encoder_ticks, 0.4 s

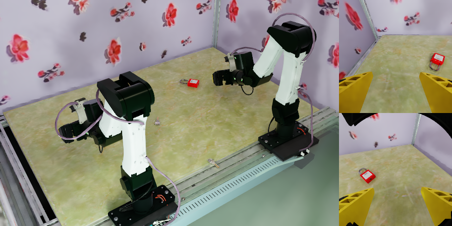R joints 1 91 21 44 12 7, 374 -344 75, 87 -22 -44, -25 -97 -1, 94. L joints 1 90 21 45 -7 1, 382 340 92, 90 17 -39, 15 -99 -7, 94. Camera -653 644 900, 67 -45 -59, -56 -83 0
2055,3084,2284,2548,2182,2125,94,2062,3067,2289,2564,1968,2060,94

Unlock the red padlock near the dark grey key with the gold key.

2139,2971,2270,2370,2233,2165,94,2046,3074,2318,2520,1988,2070,94
